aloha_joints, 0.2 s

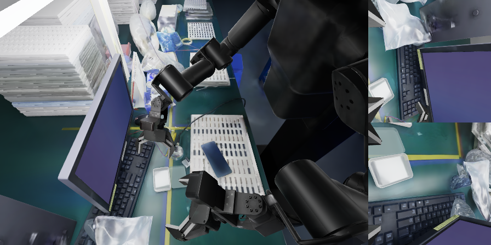R joints -35 -9 53 -86 -3 47 39, 445 132 88, 15 69 -71, 98 -21 0, 107. L joints 26 18 29 -150 16 66 -30, 362 320 220, 79 -24 -57, -29 -96 1, 99. Camera 334 431 681, -1 -62 -78, -100 3 -1
[0.449, 0.323, 0.515, -2.616, 0.273, 1.160, -0.520, 0.93, -0.606, -0.151, 0.919, -1.507, -0.046, 0.815, 0.680, 1.00]

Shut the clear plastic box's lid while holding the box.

[0.543, 0.370, 0.492, -2.559, 0.228, 0.953, -0.564, 0.53, -0.606, -0.151, 0.919, -1.507, -0.046, 0.816, 0.679, 1.00]
